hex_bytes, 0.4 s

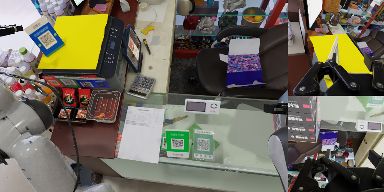R 389 719 322, 5 87 49, -100 2 7, 89. L -618 635 718, 62 44 65, 78 -33 -52, 66. Camera 1104, -9 87 48, 99 11 0

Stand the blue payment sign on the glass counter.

8008008008008008000008067507AF80184E7A8421
